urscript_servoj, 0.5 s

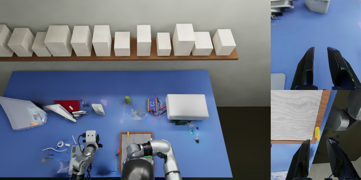R joints -95 -7 63 -7 -70 -88 27, 102 68 69, -19 17 -97, -96 -22 15, 26. L joints -5 53 28 -32 -84 67 33, 275 259 82, 76 3 -66, 3 -100 0, 20. Camera 49 15 1095, 46 2 -89, 4 -100 -1
servoj([-1.6644, -0.1183, 1.0963, -0.1287, -1.2300, -1.5414, 0.4768]) # right
rq_move(175) # right
servoj([-0.0817, 0.9186, 0.4909, -0.5575, -1.4707, 1.1689, 0.5736]) # left
rq_move(193) # left

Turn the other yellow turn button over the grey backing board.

servoj([-1.6315, -0.1166, 1.2521, -0.1671, -1.3931, -1.3924, 0.3728]) # right
rq_move(177) # right
